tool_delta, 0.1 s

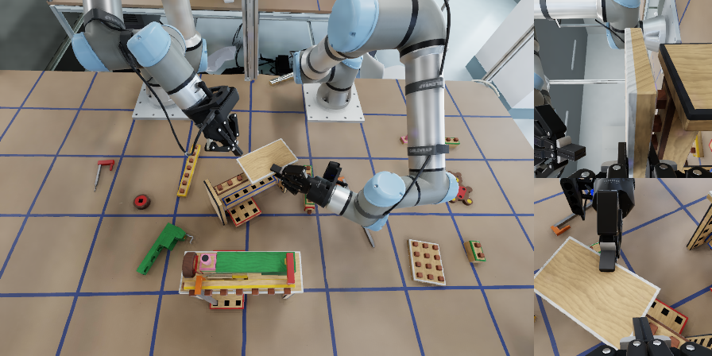R -55 544 391, 50 84 -20, -40 2 -92, 0. L 50 623 384, -89 0 46, 0 100 1, 17. Camera 809, 4 87 50, 100 -4 0

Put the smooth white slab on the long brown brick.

R514488515497497502500 L500500500500500500483
